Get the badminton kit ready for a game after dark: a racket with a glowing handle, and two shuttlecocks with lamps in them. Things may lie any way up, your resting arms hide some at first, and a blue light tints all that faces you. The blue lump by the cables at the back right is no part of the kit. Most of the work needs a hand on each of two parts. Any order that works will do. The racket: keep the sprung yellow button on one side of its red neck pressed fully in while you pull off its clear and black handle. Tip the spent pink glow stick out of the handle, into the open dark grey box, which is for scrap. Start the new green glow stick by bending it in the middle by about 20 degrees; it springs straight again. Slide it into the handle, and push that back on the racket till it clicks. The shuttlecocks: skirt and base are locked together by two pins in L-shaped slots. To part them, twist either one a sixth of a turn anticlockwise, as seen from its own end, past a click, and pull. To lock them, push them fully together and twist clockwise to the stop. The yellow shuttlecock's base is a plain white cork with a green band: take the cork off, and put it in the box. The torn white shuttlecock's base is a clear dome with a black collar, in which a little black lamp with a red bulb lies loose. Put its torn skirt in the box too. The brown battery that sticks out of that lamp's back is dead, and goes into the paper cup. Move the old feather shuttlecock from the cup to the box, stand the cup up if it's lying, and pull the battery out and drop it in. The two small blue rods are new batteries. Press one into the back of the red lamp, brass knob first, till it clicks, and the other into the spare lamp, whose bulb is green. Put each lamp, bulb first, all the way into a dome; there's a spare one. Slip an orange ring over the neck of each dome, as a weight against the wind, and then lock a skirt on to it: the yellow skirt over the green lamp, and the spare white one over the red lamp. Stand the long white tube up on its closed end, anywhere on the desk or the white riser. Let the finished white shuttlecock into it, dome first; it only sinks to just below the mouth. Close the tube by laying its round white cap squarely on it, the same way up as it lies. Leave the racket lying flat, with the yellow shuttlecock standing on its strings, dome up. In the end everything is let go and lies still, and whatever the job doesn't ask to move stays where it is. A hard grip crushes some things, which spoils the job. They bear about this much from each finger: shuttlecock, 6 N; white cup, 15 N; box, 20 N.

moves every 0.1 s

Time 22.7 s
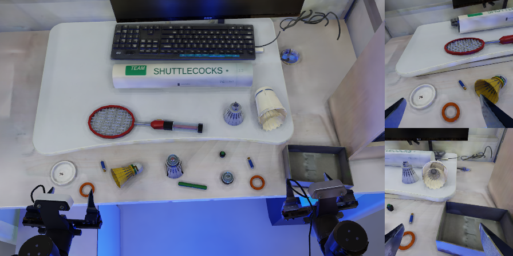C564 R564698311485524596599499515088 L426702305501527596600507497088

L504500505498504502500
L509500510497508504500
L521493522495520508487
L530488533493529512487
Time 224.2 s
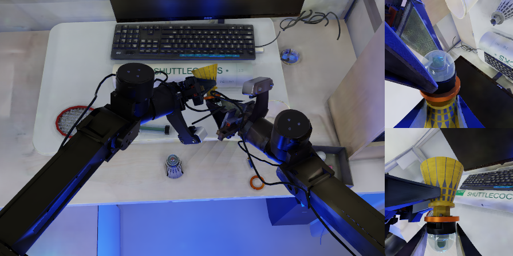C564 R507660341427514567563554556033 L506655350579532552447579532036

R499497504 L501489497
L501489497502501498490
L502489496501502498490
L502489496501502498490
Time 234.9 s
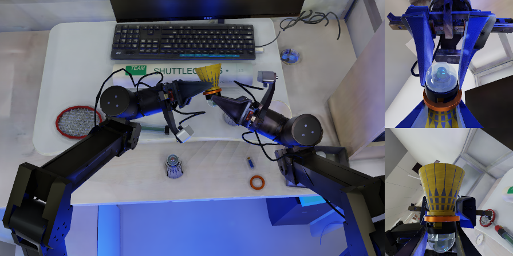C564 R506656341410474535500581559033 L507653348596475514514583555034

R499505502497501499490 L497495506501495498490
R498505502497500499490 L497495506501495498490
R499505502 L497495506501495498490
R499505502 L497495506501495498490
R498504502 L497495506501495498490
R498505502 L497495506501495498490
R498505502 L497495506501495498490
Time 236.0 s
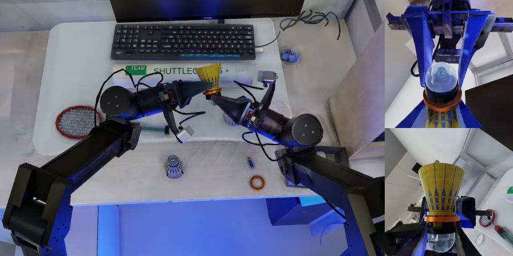C564 R506656341410474536500581559033 L507652348596475515513582555034

R498505502497500500520 L498496505500496498490
R498505501497500500520 L497497505500497498490
R499505501497500499516 L497497505500497499490
R500504501 L495499509499496499490
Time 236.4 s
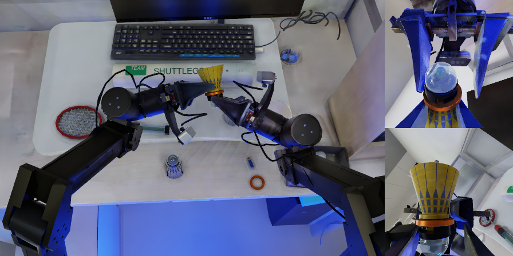C564 R506657341410475536500581558051 L508652347596474514514582556034

R500504501 L494499510499495499490
R499503501 L494499510499495499490
R499503501 L494499510499495499490
R500503501 L494499510499495499490
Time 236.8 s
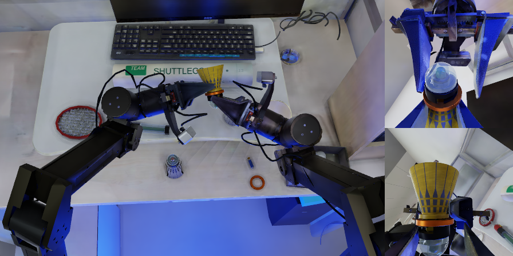C564 R506657342410475536500582558051 L508652347596474514514582556034

R500503501 L494499510499495498490
R504504499 L494499510499495499490
R509505497 L494499510499495499490
R517507492 L494500510499495499490
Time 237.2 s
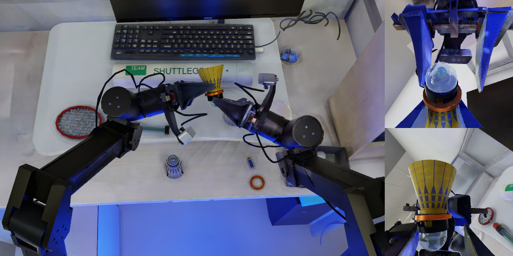C564 R507658341410476536501582557051 L508652347596474514514582556034

R525508489 L494499510499495498490
R522507490 L488501511495495498490
R514504491 L483505512491494498490
R506501494 L468513515479492498490
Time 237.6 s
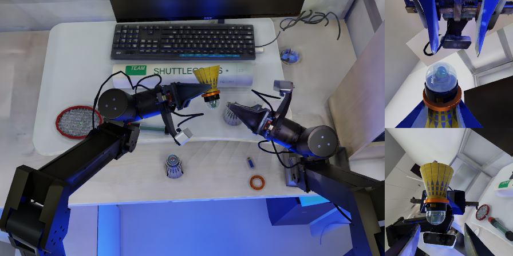C564 R516660338410476537501582557051 L505653346595475516514586550034

R501500496 L456519516470490497490
L442524518460488493490
L433530521453487491490
L429532520450486487490
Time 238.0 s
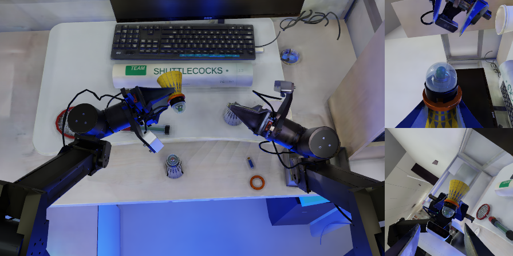C564 R516660338410476536501582557051 L484663348591481537518598506034

L429532519450485484490
L430533517451484480490
L429533517452483478490
L428533516454482475490
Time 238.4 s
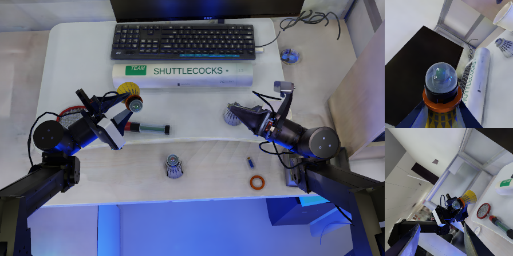C564 R516660337410476536500582557051 L459675351579490561544579456034

L427533515455482473490
L427535514457481470490
L427535513458480468490
L434535511463480469490
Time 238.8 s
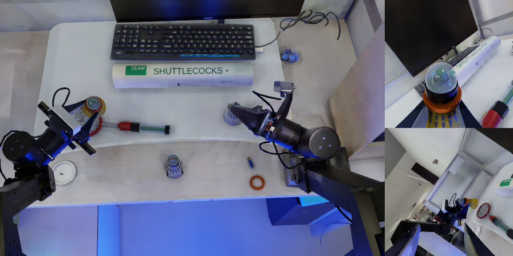C564 R516660337410476536500582557051 L435685353562499579576529441034

L440535510468481471490
L460534507480487480490
L476533505489491489490
L488525502496495496490
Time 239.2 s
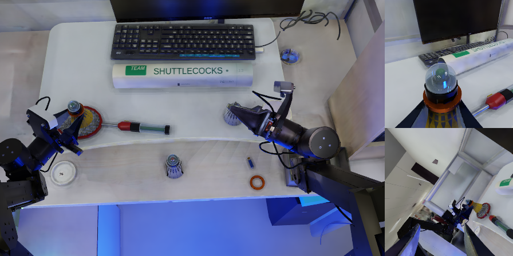C564 R516660337410476536500582557051 L424697354553505585585497447034

L489517502499495499490
L490509502500495500490
L490506502500495500490
L490504502499495500490
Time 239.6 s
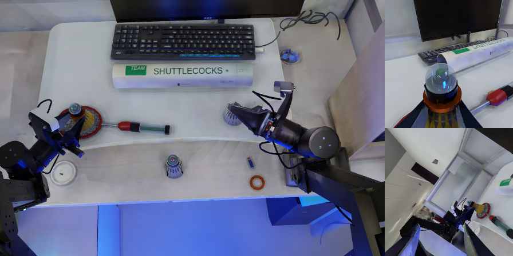C564 R516660337410476536500582557051 L424699354553504585585497447034

L490505502499495500490
L490506502499495500490
L490505502499496500490
L490505502499496500490
L490505502499495500490
L490505502499495500490
L489505502499495500490
L490505502499496500490
L490505502499496500490
L490505502499495500490
L490505502499496500490
L490505502499496500490
L487510503498496500490
L484514504497495500490
L484515504498495500490
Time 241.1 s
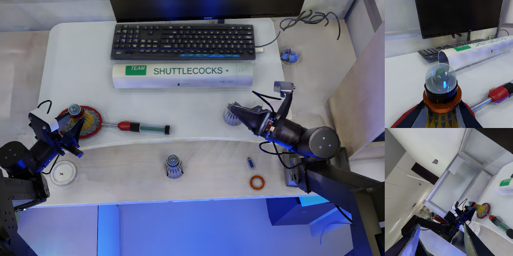C564 R516660337410476536500582557051 L423700354553505585585496447034

L486514504498496500490
L489509503499496500490
L490505502500496500490
L490504501500496500490
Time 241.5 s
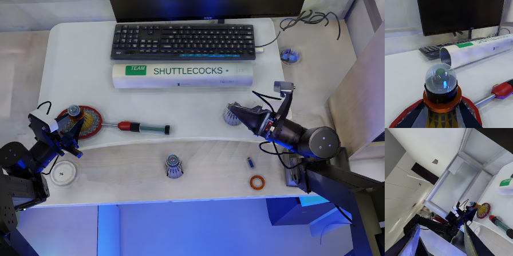C564 R516660337410476536500582557051 L422703355553506585585495448034

L490505501499496500490
L491505501499496500490
L491505502499496500490
L491505502499496500490
L490505502499496500490
L490505501499496500490
L490505501499496500490
L491505502499496500490
L491505502499496500490
L490505502499496500490
L490505502499496500490
L491505501499496500490
L488506501499496500490
L485508501499496500490
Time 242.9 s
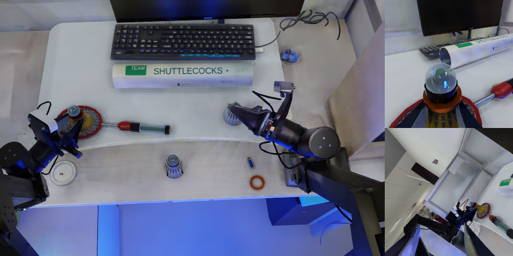C564 R516660337410476536500582557051 L422703354553505585585495447034

L487507502499496500490
L489505502500496500490
L490504502500496500514
L491504501499496500510
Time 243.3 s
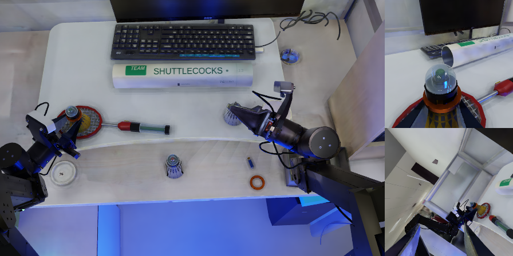C564 R516660337410476536500582557051 L420703355553505585585496448039

L491504501499496500507
L491505501499496500500
L491505501499496500500
L490505501499495500500
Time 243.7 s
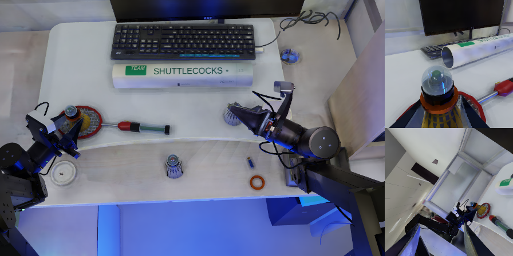C564 R516660337410476536500582557051 L420703355553505585585496447043

L490505501499495500538
L490505502498495500538
L491506502498496500524
L491506502498496500506
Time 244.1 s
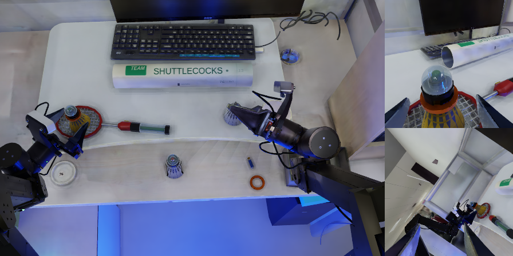C564 R516660337410476536500582557051 L420703355553505585585496448080

L490505502499495500500
L490506501498495500500
L490505501498495500500
L491506501498496500500
L491506501498496500500
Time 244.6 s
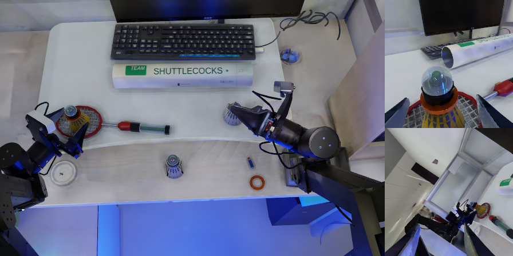C564 R516660337410476536500582557051 L420703355553505585585496448080

L487505496498495500500
L483504490498495500500
L479502482499496500500
L476501478499496500500
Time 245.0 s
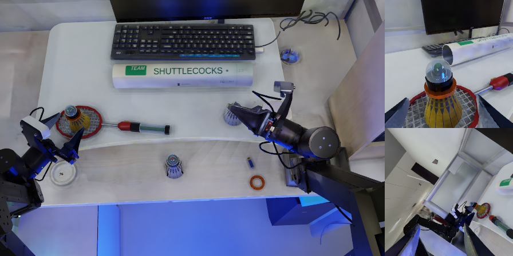C564 R516660337410476536500582557051 L417703349552505585585495448080

L479500480499497500500
L482501484499497500500
L487503491499496500500
L491504497499496500500
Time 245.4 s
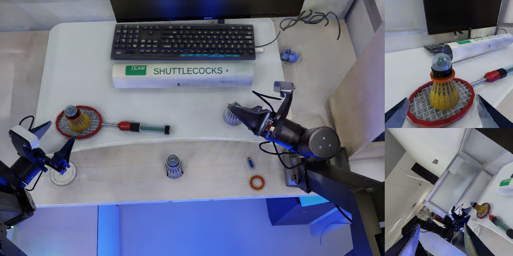C564 R516660337410476536500582557051 L414702344552505585585495448080

L492504500499496500500
L492504500499496500500
L492504500499496500500
L492504501499496500500
L492504501499496500500
L492504501499496500500
L492504501499496500500
L492504501499496500500
L493504500499497500500
L495503500
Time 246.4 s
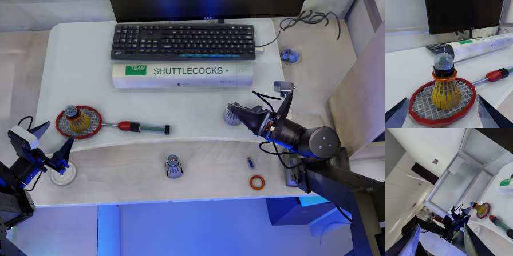C564 R516660337410476536500582557051 L413702344551505586586495449080

L497503500
L498503500
L498503500
L498502500
L498502500
L498502500
L499502500
L499502500
L499502500
L499502500
L499502500
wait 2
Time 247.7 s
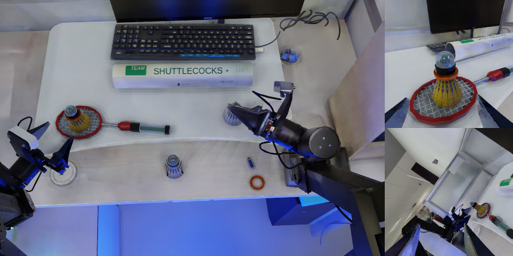C564 R516660337410476536500582557051 L412702344550506586586495450080

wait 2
L504500498500501505500
L509499497500502510500
L522496493501506522494
L533497489502509532494
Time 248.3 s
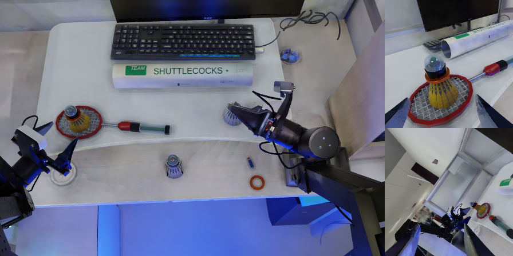C564 R516660337410476536500582557051 L415701343551513585585506448078

L544499483501513543490
L548502481501514550493
L550503479501514554490
L547505479501514555493
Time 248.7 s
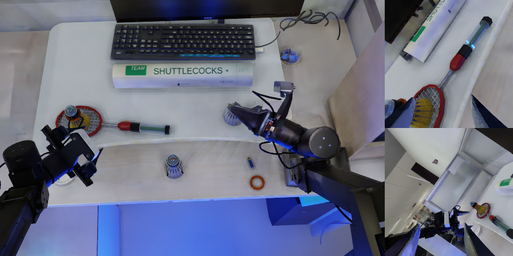C564 R516660337410476536500582557051 L437699336548547574550555433065

L545505479501513555489
L543505480501513554492
L542506481501512554493
L541505482502512554500
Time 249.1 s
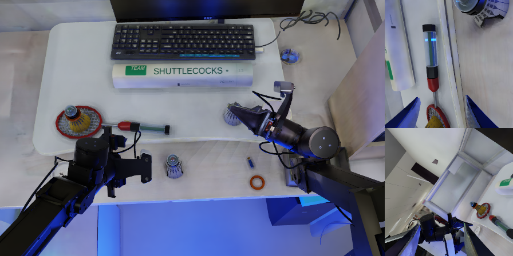C564 R516660337410476536500582557051 L457701329520572567488569429054

L540507481502512554500
L540506481503512554500
L540506482504512554500
L540506482504513554500
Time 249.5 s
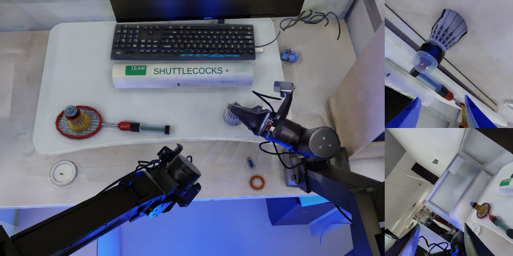C564 R516660337410476536500582557051 L474704324487573567439547436053

L534504484504511549500
L529502485504510543500
L518499491503506530500
L510497494503504520500
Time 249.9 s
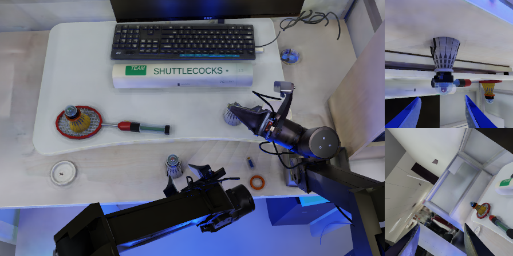C564 R516660337410476536500582557051 L488707319460557572414504449053

L501494498503501510500
L499494499502500505500
L498495501
L498496501
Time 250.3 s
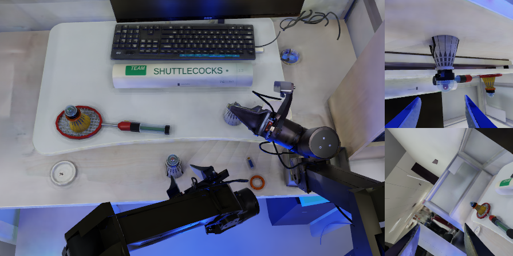C564 R516660337410476536500582557051 L489706318458555572414500450053

L499496501
L498496501
L498496501
L498496501
L498496501
L498496501
L499497500
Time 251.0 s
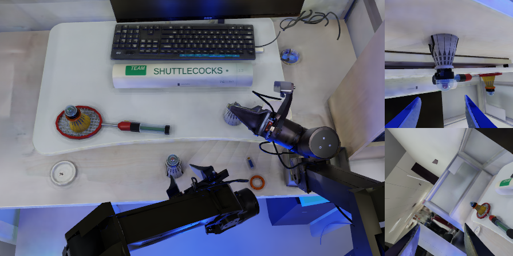C564 R516660337410476536500582557051 L489706319457554573414499449053

L500498500
hold
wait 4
L498502504
L496505508
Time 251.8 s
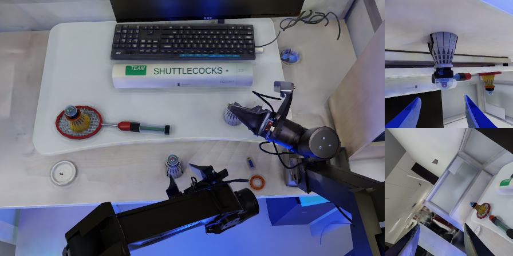C564 R516660337410476536500582557051 L488706319457553573414499449053

L491510517
L489513523
L490511522
L494507517
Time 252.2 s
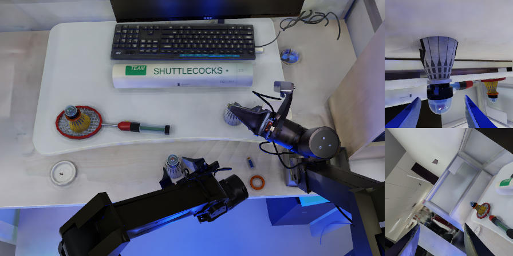C564 R516660337410476536500582557051 L484712326456553572414498449053

L497504512
L497503509
L498501505
L500499502
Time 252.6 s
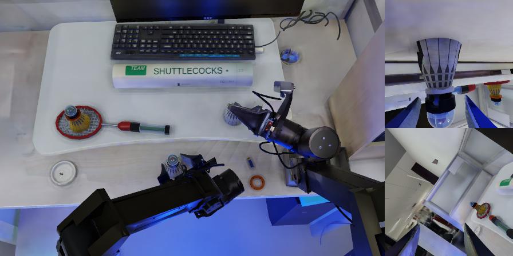C564 R516660337410476536500582557051 L482713328456553572414498449053

L501498501
L500498501
L500498501
L500498501
L500498501
L500498501
hold
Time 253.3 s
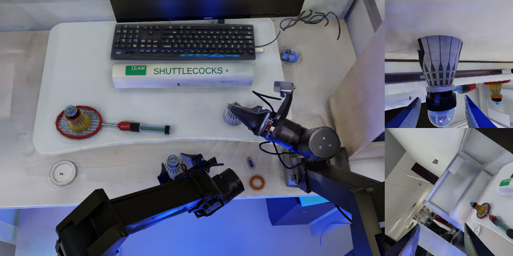C564 R516660337410476536500582557051 L483713329457553573414499449053

hold
L500500500500500499460
L500500500500500499460
L500500500500500500462
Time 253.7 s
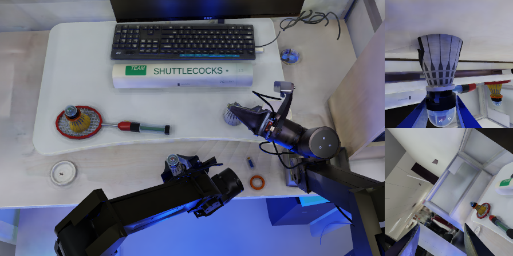C564 R516660337410476536500582557051 L482713329457553573414499449033

L500501499500500500469
L500501499500500500469
L501500500500500500469
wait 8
L500494499
L500488499
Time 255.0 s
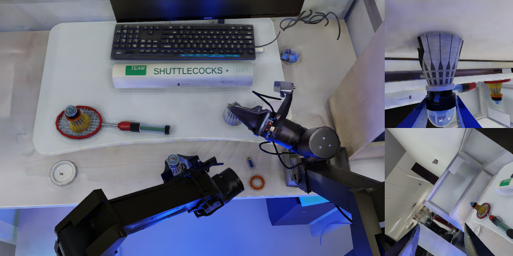C564 R516660337410476536500582557051 L482712329457553573414498450033

R499501500504500498500 L499480499498497493490
R498503499508499496500 L499474499497492485490
R494506497519497491500 L497479499494484470490
R491508496527496487500 L496488498491477460490
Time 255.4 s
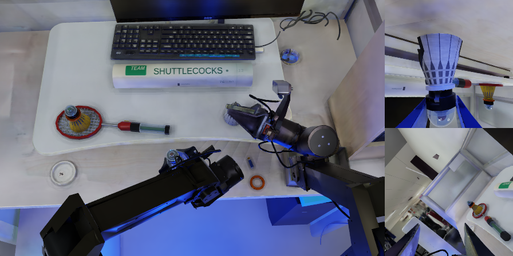C564 R514662337407477530504573568051 L482704328463567565423517438033

R488510494538495482500 L497493497490474454490
R486512493544494479500 L500493497490473452490
R484516493547494477500 L502492496490474452490
R484518494547494477500 L503492497490474451490
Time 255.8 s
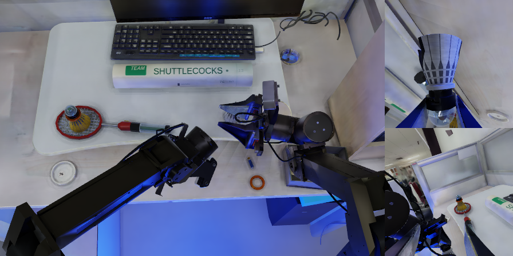C564 R510666335402489514511525596051 L481701327489587547468542415033

R484517493548493477505 L504491498490474451490
R484517493549493477505 L506489500490474451490
R485519492548493476500 L508488500491474450490
R485521492547493476500 L508486501491474450490
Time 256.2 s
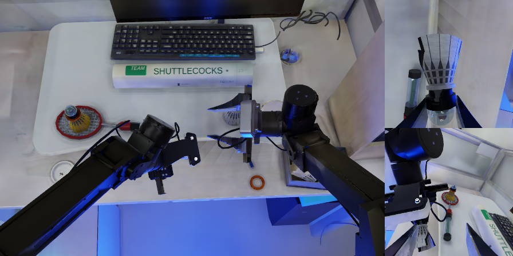C564 R504671332401511505501462593055 L480699326526587541524535410033

R486521492547493476500 L508484502491474449490
R487520492548493476500 L508482503491474449490
R487517493548492476500 L509481503493478454490
R487515495548492477500 L508480504494481459490
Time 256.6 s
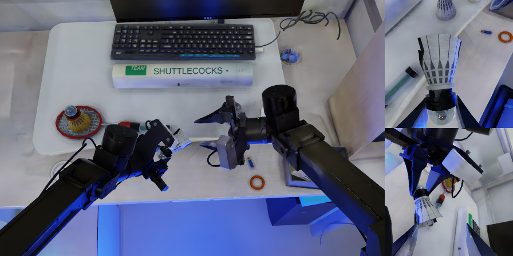C564 R499678330407535511476419554055 L480697325555568548565501424033

R487515495547493477500 L507482505497487470490
R487514496547494477500 L506485504499491479490
R488513498538495481500 L505488503501496488490
R488510502531496486500 L504491502501499493490
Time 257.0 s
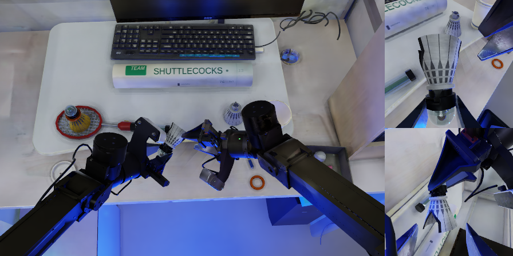C564 R494683328416548526452413504055 L481694326562557554572485433033

R488507504518497492500 L504492502502501496490
R488505504509498497500 L503493501502501496490
R493503503503499499500 L503493501502501497490
R496500502 L503493501502501497490
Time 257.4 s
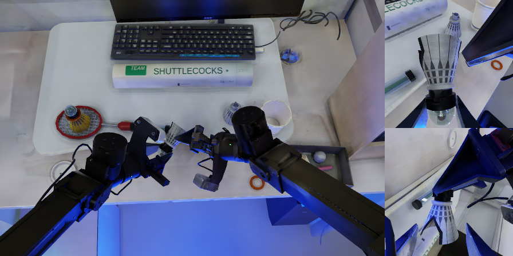C564 R491685329418549530447415493055 L481694326562557554572484433033

R497499501 L503493501502501497490
R497499500 L503493501502501497490
R498499500 L503494501502502497490
R498499500 L503494501502502497490
R498499500 L503493501502501497490
R498499500 L503493501502501497490
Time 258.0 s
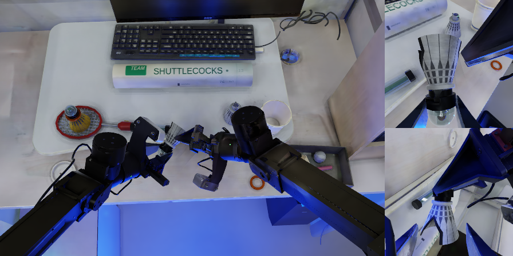C564 R491685329418549530447416492055 L481694326562557554572484433033

R498499500 L503494502502501498490
R498499500 L503494502503501498490
L503494501503501498490
L503494501502501497490
L503494502502501497490
L503493502502501497490
L503493502502502497490
L503493501502502497490
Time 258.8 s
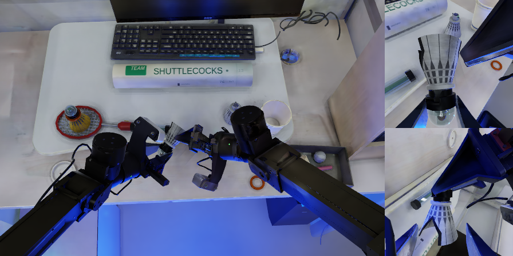C564 R491685329418548530447415492055 L481694326563556554572484433033

L503494501502501498490
L503494501502501498490
L503494501502501498490
L503494502502501498490
L503494502502501498490
L503494501502501498490
L503494501502501498490
L503494502502501498490
L503494502502501498490
L503494502502501498490
L502494502502501497490
L503494502502501497490
L503494501502501498490
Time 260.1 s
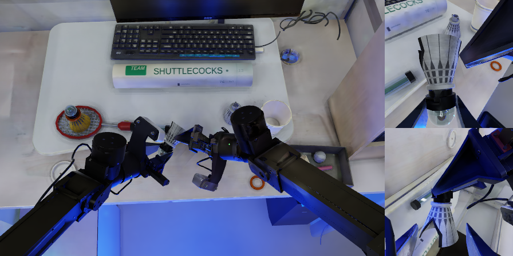C564 R491685329418548530447415492055 L481694326563556554572484433033

L502495501
L502495501
L502495501
L502496501
L502496501
L502496501
L502496501
L502496501
L502496501
L501497500
